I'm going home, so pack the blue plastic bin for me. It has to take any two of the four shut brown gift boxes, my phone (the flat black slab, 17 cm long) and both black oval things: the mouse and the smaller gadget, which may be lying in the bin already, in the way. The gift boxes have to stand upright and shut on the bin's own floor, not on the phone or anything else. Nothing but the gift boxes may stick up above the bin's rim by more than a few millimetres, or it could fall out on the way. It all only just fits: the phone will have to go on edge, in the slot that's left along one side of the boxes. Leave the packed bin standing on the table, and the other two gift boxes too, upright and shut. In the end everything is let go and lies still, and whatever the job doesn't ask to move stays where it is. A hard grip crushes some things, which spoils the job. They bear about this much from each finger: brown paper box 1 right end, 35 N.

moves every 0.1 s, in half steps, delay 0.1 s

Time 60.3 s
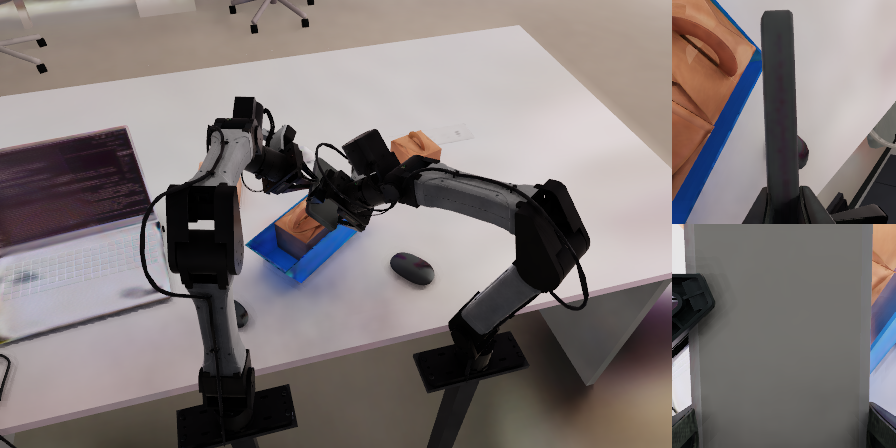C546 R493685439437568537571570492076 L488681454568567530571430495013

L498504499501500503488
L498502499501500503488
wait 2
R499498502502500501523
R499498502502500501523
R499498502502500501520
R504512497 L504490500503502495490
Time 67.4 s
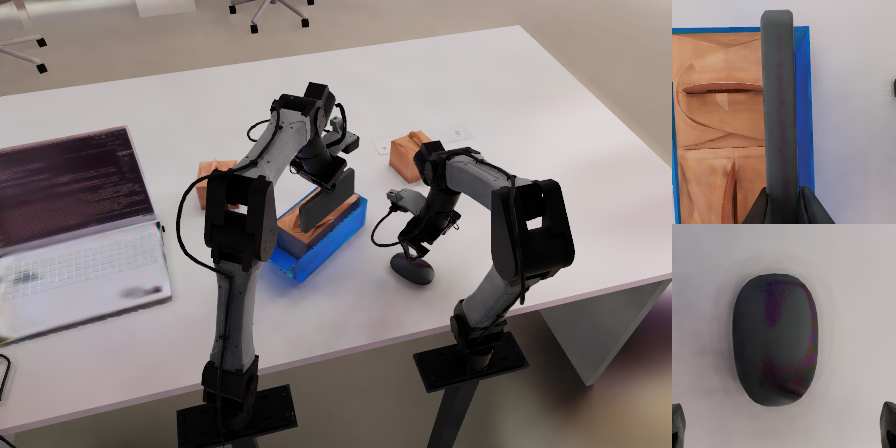C546 R545710436488599508564501577093 L496689459523594527577500436013

L514508499
L513510501
L513512498
L513512498
L507510499
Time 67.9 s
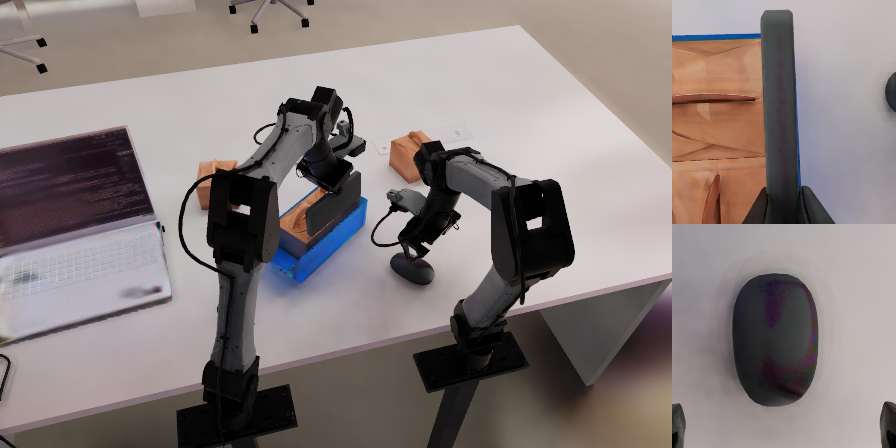C546 R545710436488599508564501577093 L499691458524593527576499436013

L502506501
L499506502501494503490
L497506501500494504490
L497504501500496504490
L497504501
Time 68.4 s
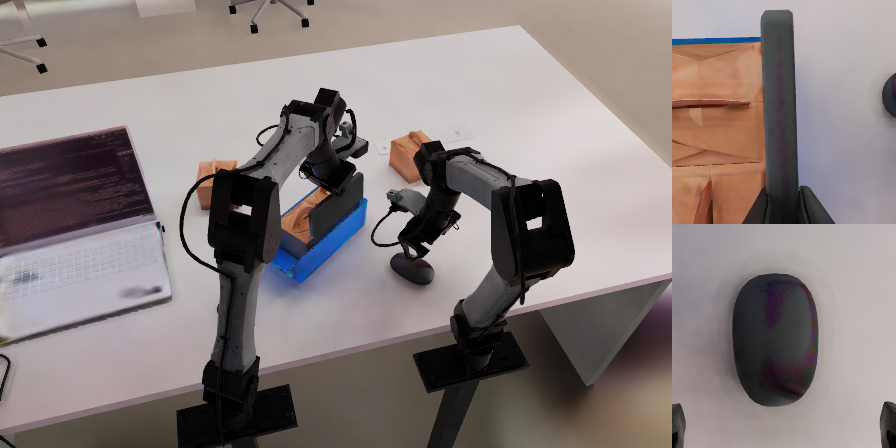C546 R545710436488599508564501577093 L500691458524593527577499436013

L497508501
L497514501
L497520501
L498522499
L500518500
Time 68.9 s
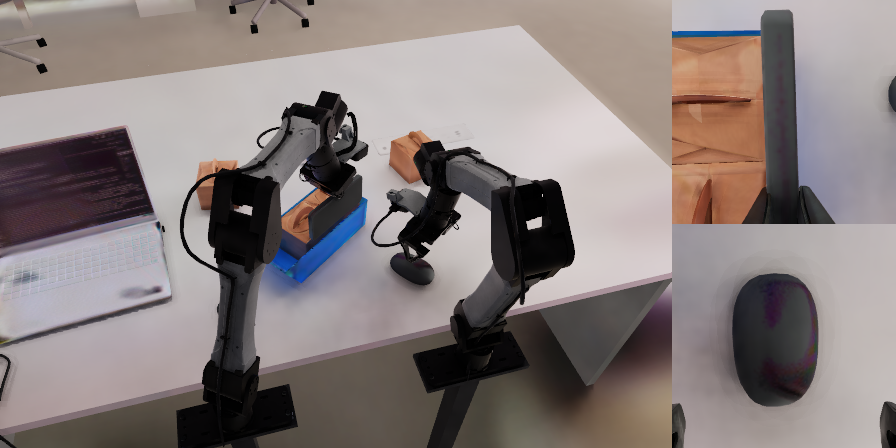C546 R545710436488599508564501577093 L500694458522594526577500437013

L501514503
L501510503
L503508504
L501508503
L501508503
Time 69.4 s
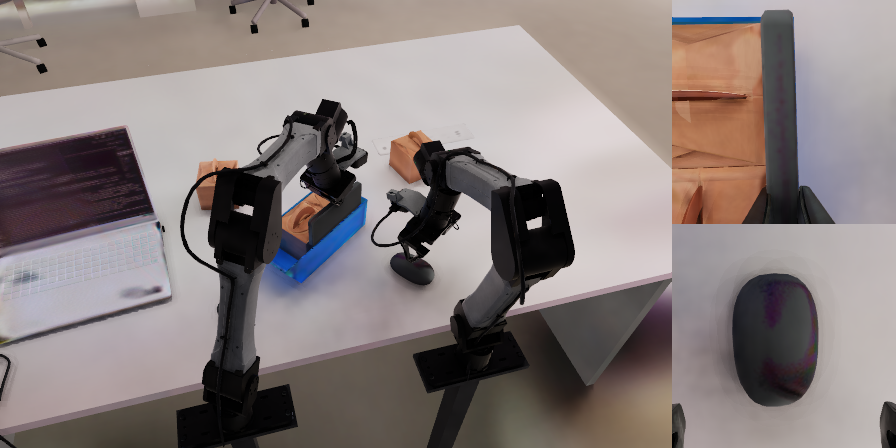C546 R545710436488599508564501577093 L500698458521594526578500437013

L501508503
L501508503
L501510503
L501510503
L501510503
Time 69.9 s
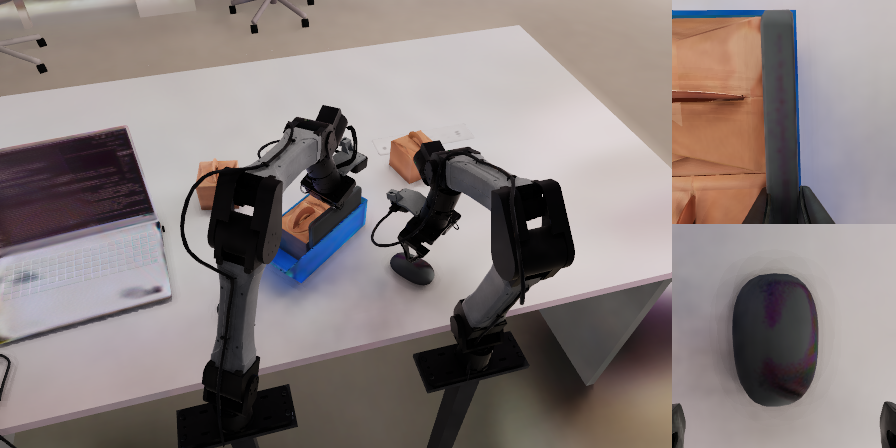C546 R545710436488599508564501577093 L500702458521594526578500437013

L501508503
L501508503
L501510503
L501510503
L501508503
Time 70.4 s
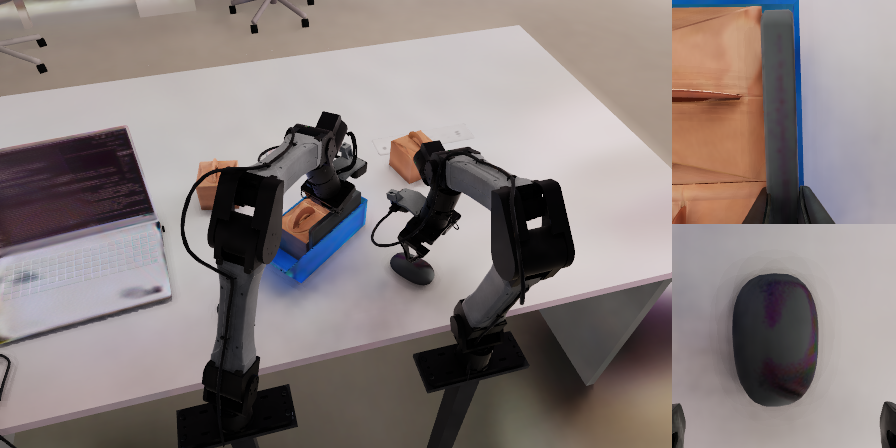C546 R545710436488599508564501577093 L500705458521594526578500437013

L502510501
L502510501
L502510501
L502510501
L502510501
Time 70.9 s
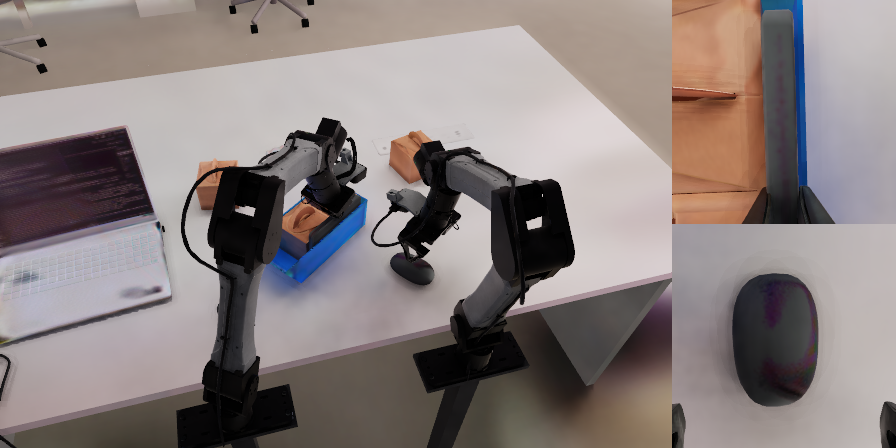C546 R545710436488599508564501577093 L499708458521594526578500437013

L502512501
L501512503
L501512503
L502514501
L501518498
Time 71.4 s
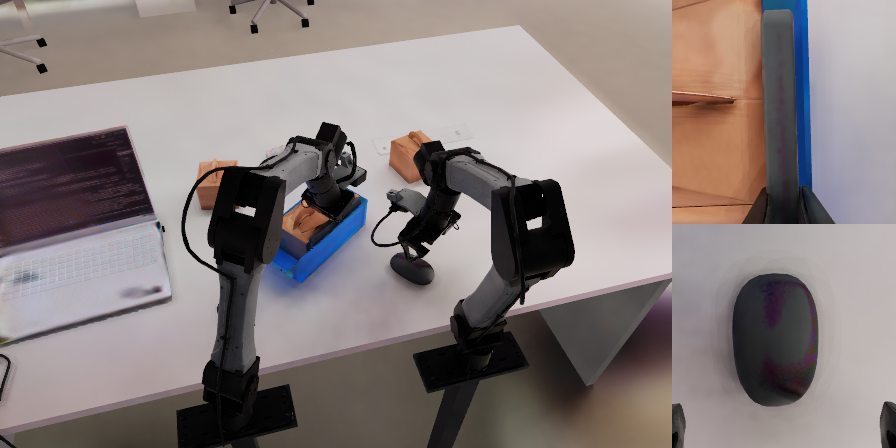C546 R545710436488599508564501577093 L500711458522593528578501437013

L500522496
L498524495
L495526493
L494528490
L494528490495500502490
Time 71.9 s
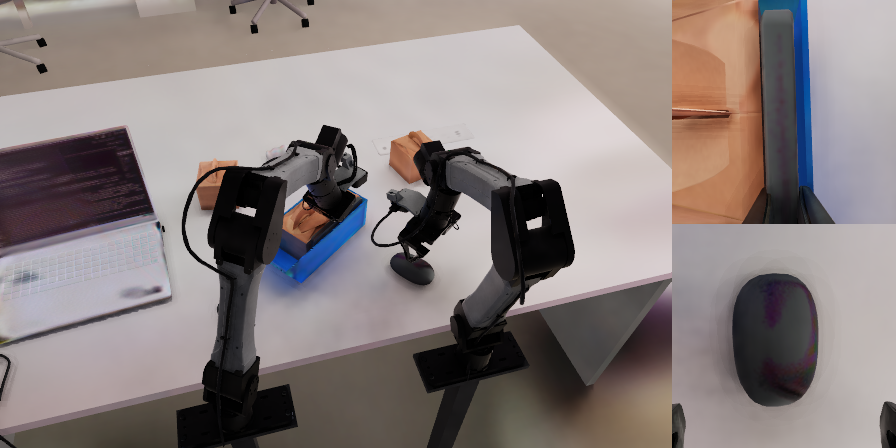C546 R545710436488599508564501577093 L500712459523592530577502437013

L492526489492500502490
L492526489492498502490
L492526489492498502490
L492526489492500502490
L492526489492500502490
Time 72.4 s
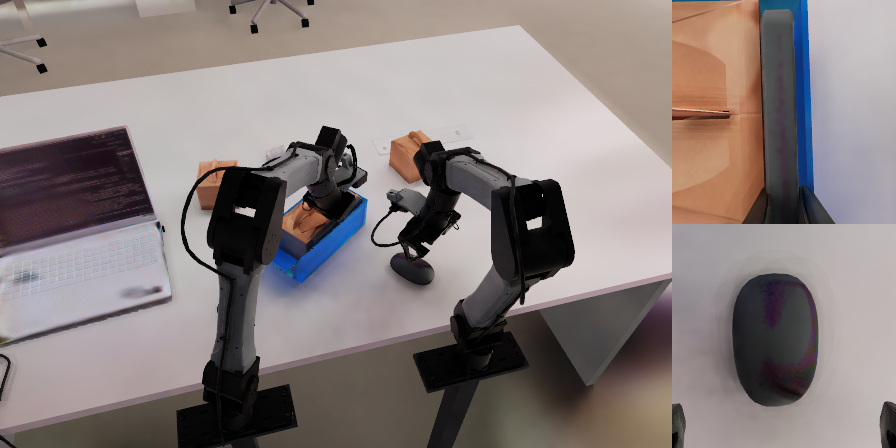C546 R545710436488599508564501577093 L500712459523592531578502437013

L500500500500500500490
L500500500
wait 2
L500500500500500500514
L500500500500500500512
L500500500500500500510
L497508498
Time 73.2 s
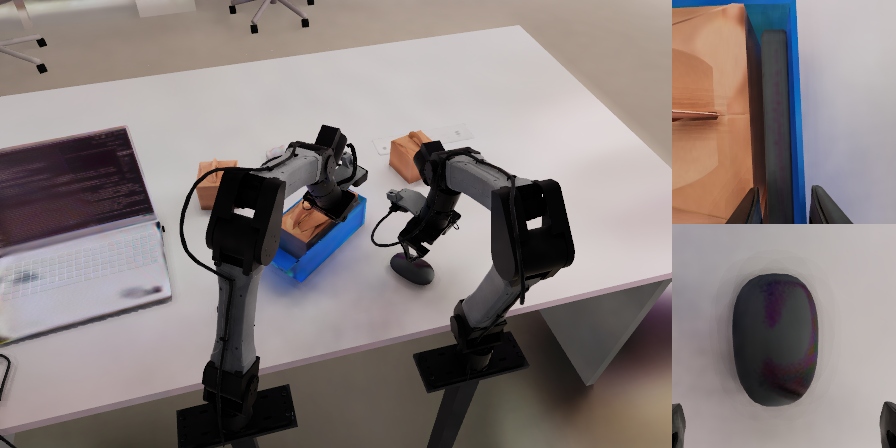C546 R545710436488599508564501577093 L501711459524592532577502437023

L497508501
L497506501
L497484501
L497462501
L497424501499500502540
L497390501500500500540
L475378484501500503540
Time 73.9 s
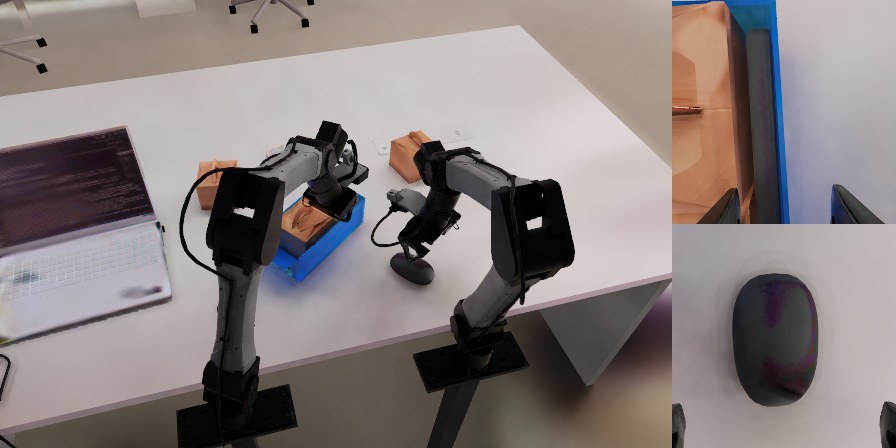C546 R545710436488599508564501577093 L502704459524592531577501436062

L449384455495502504536
L427428429490502506526
L417452423493502505510
L422474422495504504500
L447490438495506502500
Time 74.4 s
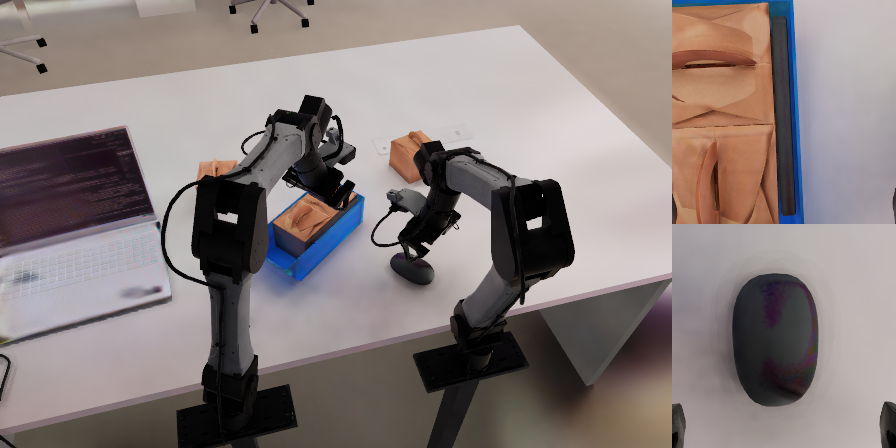C546 R545710436488599508564501577093 L490691450521593530578502438097

L454500447497508501500
L452506447498508499500
L440510439498506499500
L453498457504506497500
L458494460505508496500
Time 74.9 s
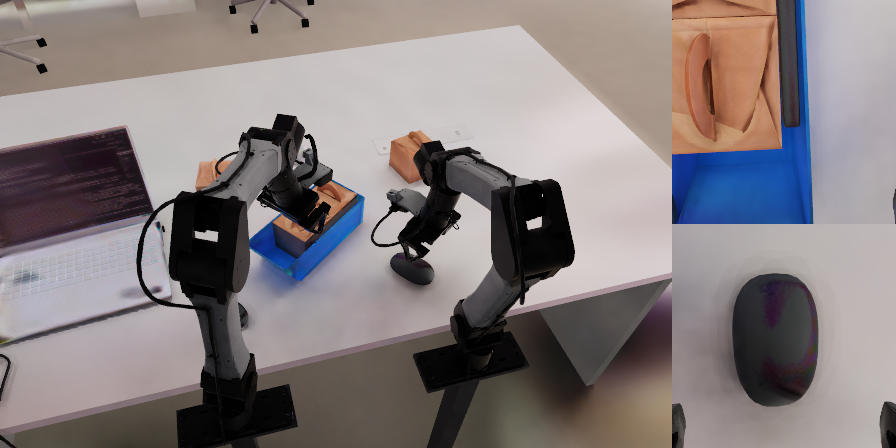C546 R545710436488599508564501577093 L478695438518595524578501438097

L457500458505508496500
L445508446502508497500
L457502458504508497500
L461500460505510496500
L458504456505510496500
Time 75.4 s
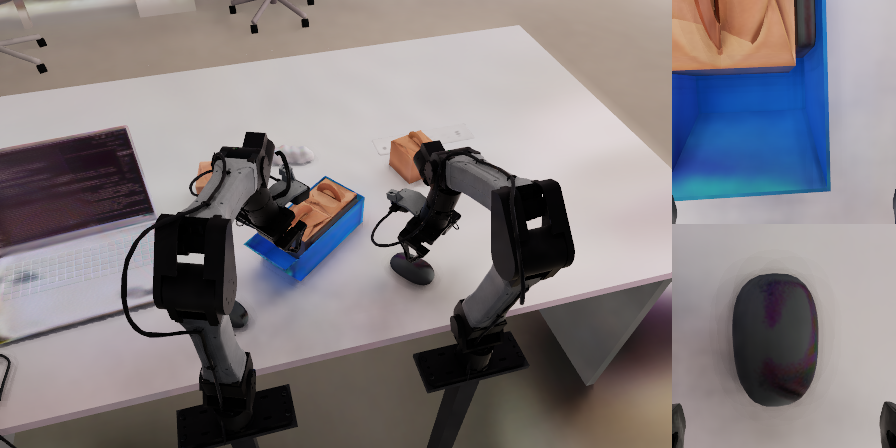C546 R545710436488599508564501577093 L468698430518595524577501437097

L446512445502508497500
L461504455502508497500
L463504456502510497500
L460508452502512497500
L447516438499510497500
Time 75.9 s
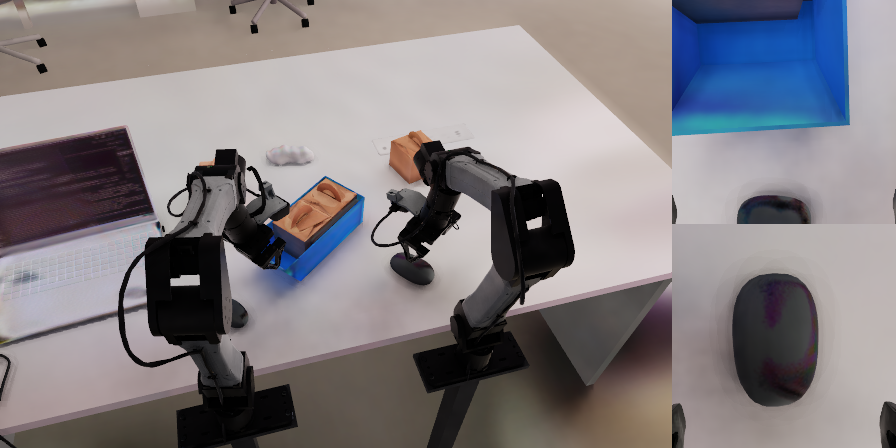C546 R545710436488599508564501577093 L457701421518596523577501437097

L462510449499510497500
L467512449499512497500
L468516450499512497500
L465520448499510497500
L472514457500510496500
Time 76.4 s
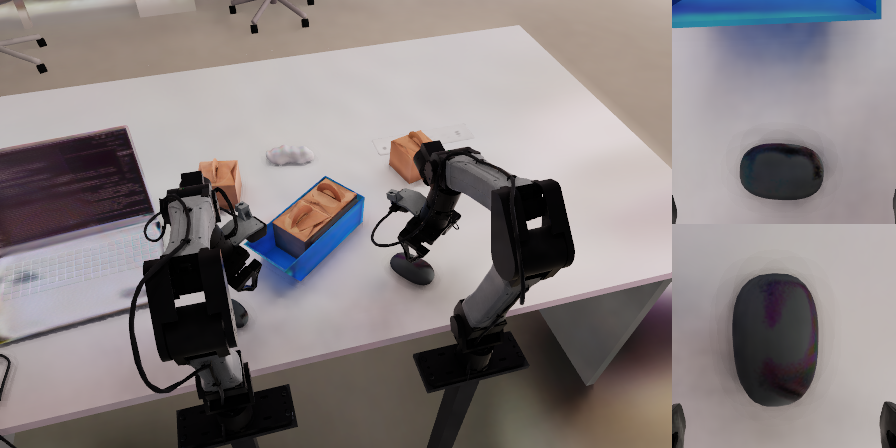C546 R545710436488599508564501577093 L447706411517596522577501437097

L484506471500512496500
L490508476501512494500
L496510479501510494500
L498512478501508494500
L500508484503506495500
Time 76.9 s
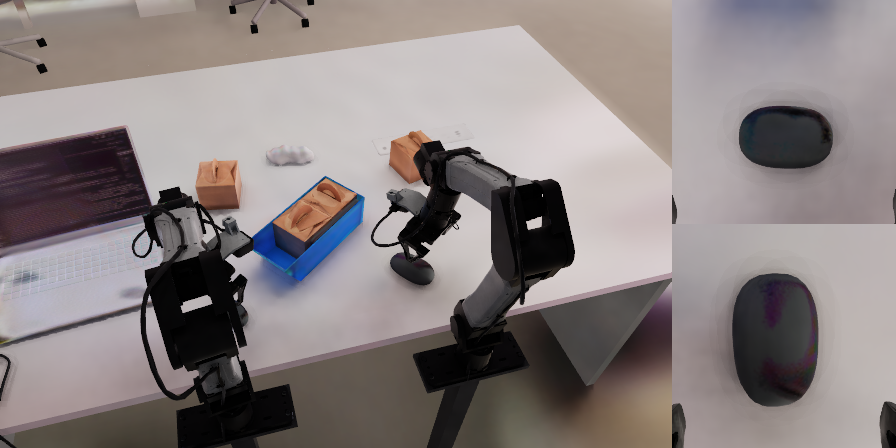C546 R545710436488599508564501577093 L442710406517597520576500435097

L501504489505506496500
L500504491505506496500
L499504490503506495500
L499504490503504495500
L503500495503504495500
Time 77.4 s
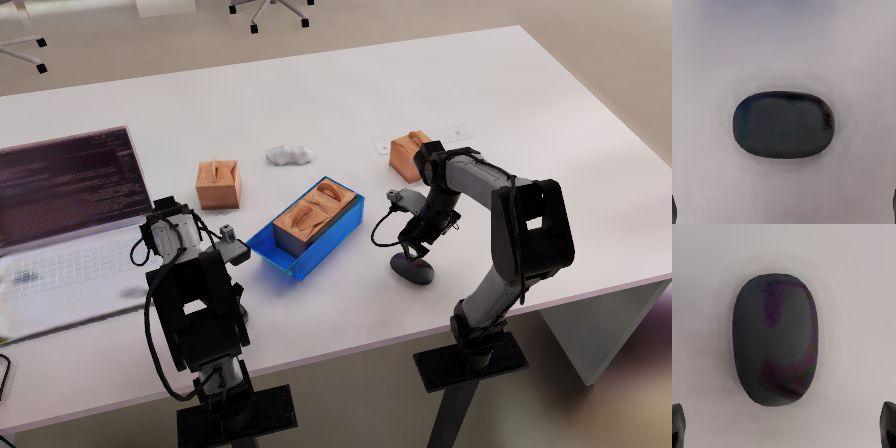C546 R545710436488599508564501577093 L440712404517597520575501434097

L506498497503504495500
L508494498503504495500
L508494498503502495500
L509496496501502494500
L509494496501502494500
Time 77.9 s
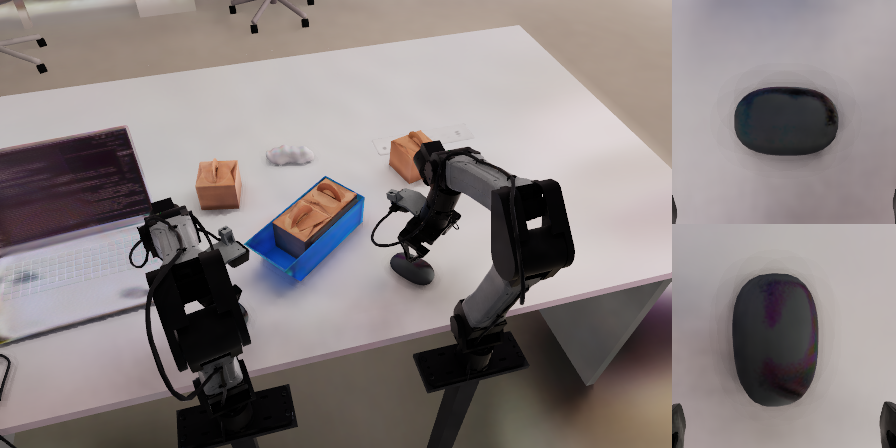C546 R545710436488599508564501577093 L440712404517596520574501433097

L509494496501502494500
L507496495
L506498497
L504498497
hold
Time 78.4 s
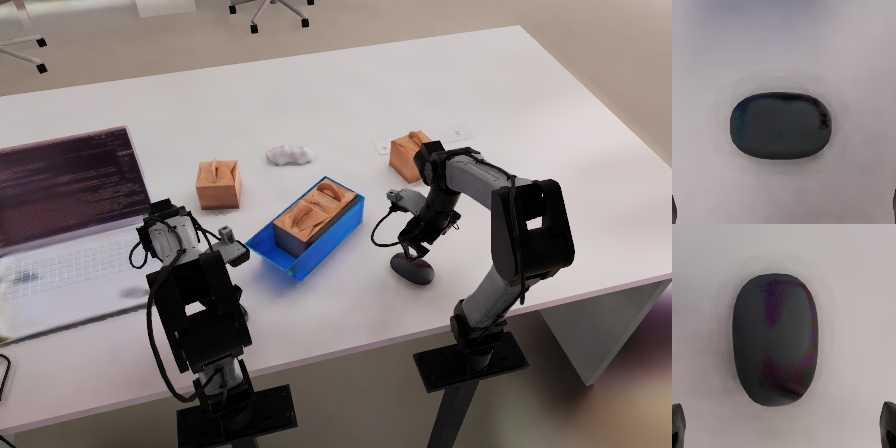C546 R545710436488599508564501577093 L441712404520596521574500432097

hold
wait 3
L500516504
L501534510502502501500
L506560515502504501500
L509578521500506500500
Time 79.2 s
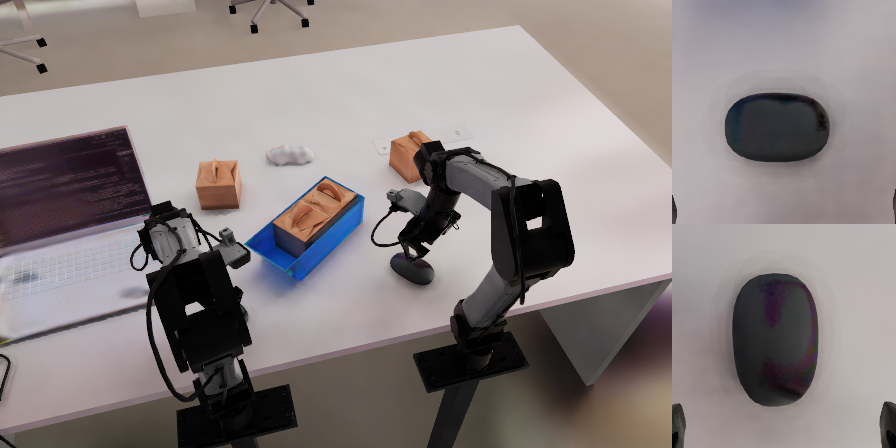C546 R545710436488599508564501577093 L441716403520596520574498432097

L508578527502506501500
L507570532505506503500
L505552532509502505500
L505540528509500505500
L501524523507498504500
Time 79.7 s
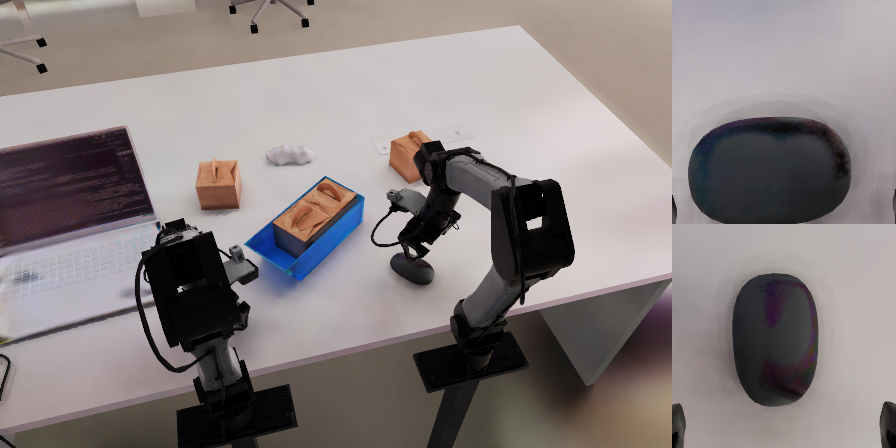C546 R545710436488599508564501577093 L443728406522596518571498429097

L500514516
L499510511
L502508505
L503510502
L503510502
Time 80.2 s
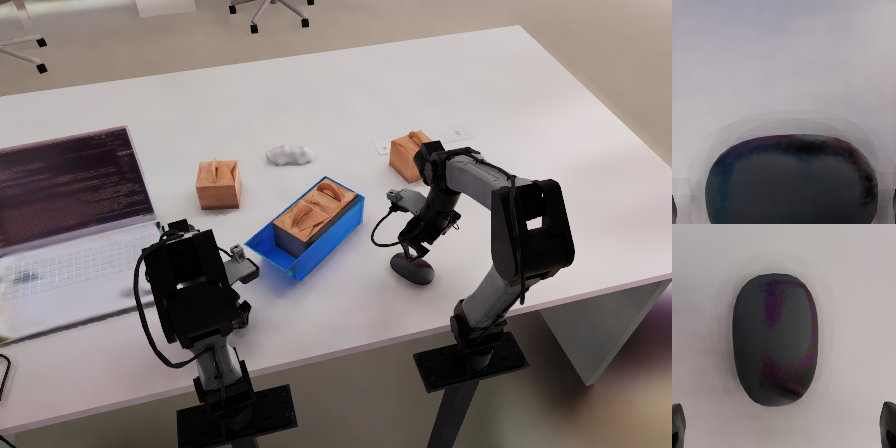C546 R545710436488599508564501577093 L443729408520596521571500430097

L503508499497500501466
L501506498497500501466
L498502499499500502482
L498502499499500502492
L498502499499500502492
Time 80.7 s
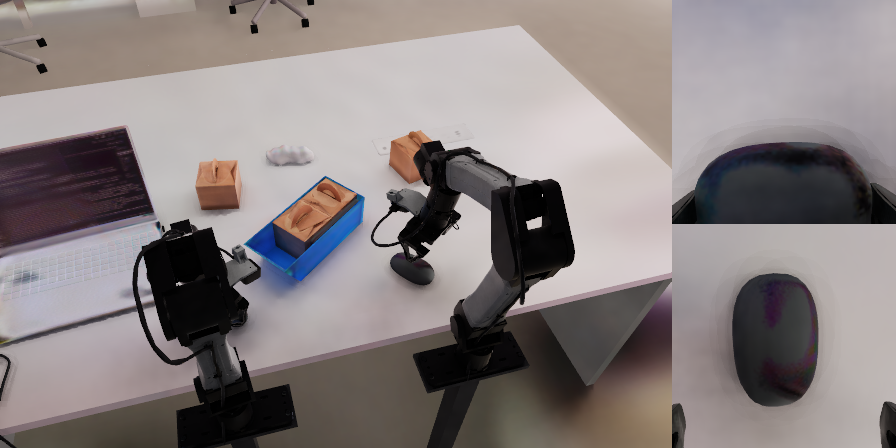C546 R545710436488599508564501577093 L444730408521596520571499430073

L498502499499500502492
L502476501
L504452505
L515414522
L523382541503496502490
L537374560504492500490
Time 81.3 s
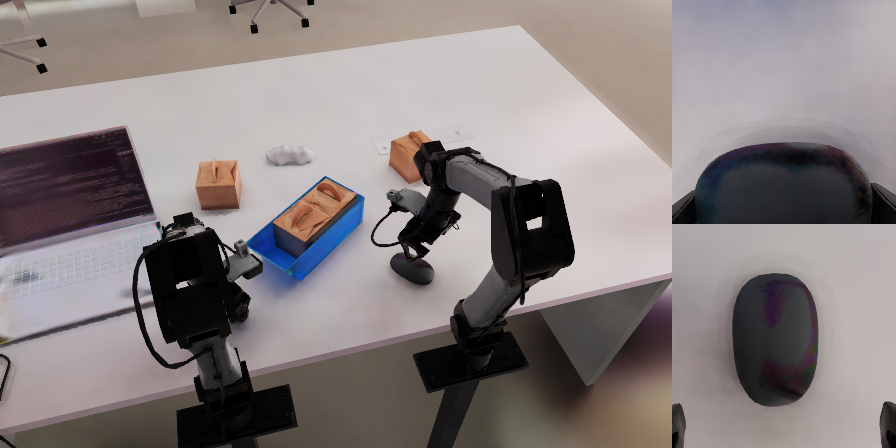C546 R545710436488599508564501577093 L446722411520596520570500429072

L549386560501490498490
L556402559495488497490
L559412563492486498490
L558418569492484498490
L558420572496482500490
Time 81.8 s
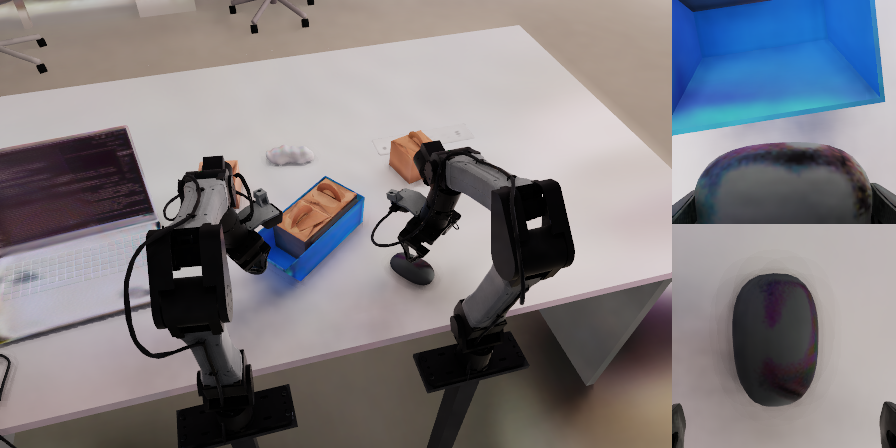C546 R545710436488599508564501577093 L458702426520596520571500430072

L551446565496484500490
L540472552497484501490
L528490541497486501490
L520494534500488500490
L511484529503492499490
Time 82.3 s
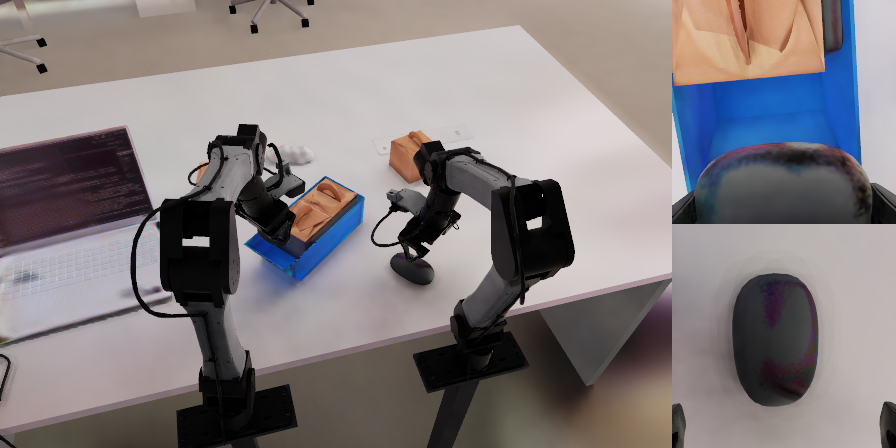C546 R545710436488599508564501577093 L467699436518597518575498434072

L504488525507494499490
L502494522507496499490
L503502520506498501490
L504508518506498501490
L503512515
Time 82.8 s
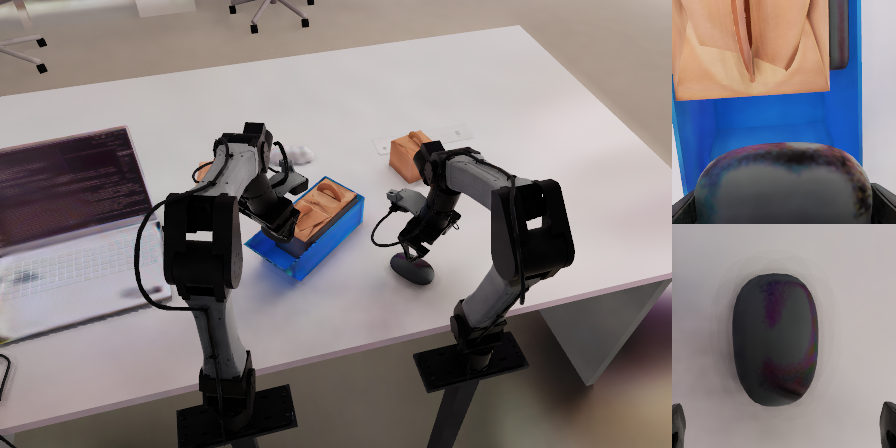C546 R545710436488599508564501577093 L468700439518597519577498436072

L501512514
L500512516
L501508514
L500502512
L499498511
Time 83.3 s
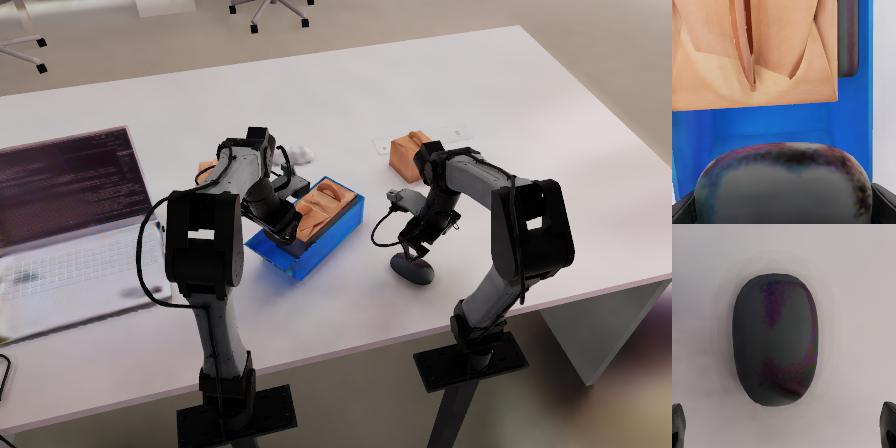C546 R545710436488599508564501577093 L469703439518597519577498436072

L499496511
L500496509
L500496509
L499496506
L499496506
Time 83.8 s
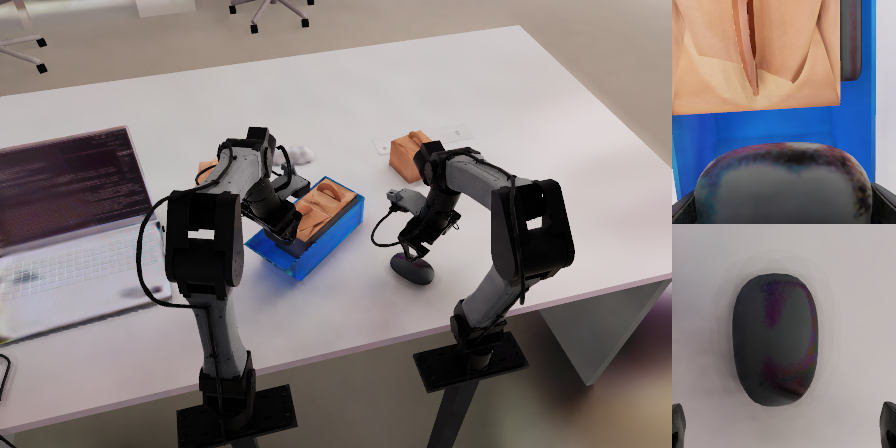C546 R545710436488599508564501577093 L469703440517596520577499437072

L500498504
L500498504
hold
hold
L499496502
L499496502
L499496502
hold
L499496502
L499496502
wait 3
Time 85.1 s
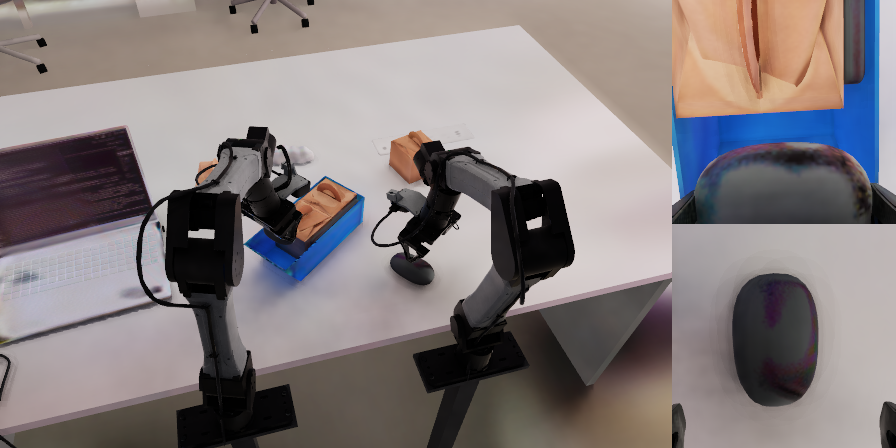C546 R545710436488599508564501577093 L469702441517596521577500437072

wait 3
R497516501 L496508500500498500490
R495534502 L492518502500496500490
R490562501 L492542502
R485580503 L491570500
R483578509 L492592493
